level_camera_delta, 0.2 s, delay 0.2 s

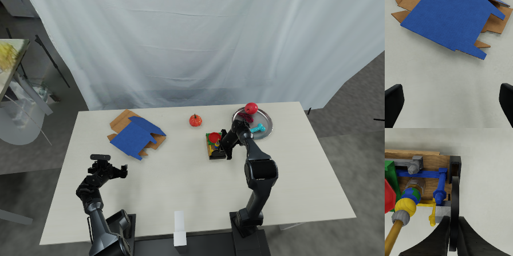R 175 942 493, -26 96 -2, 10 1 -100, 7. L -333 878 371, 6 74 67, 100 0 -9, 96. Camera 1054, 2 83 56, 100 -3 0

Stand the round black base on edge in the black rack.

R499504497499500500493 L500500500500500500501
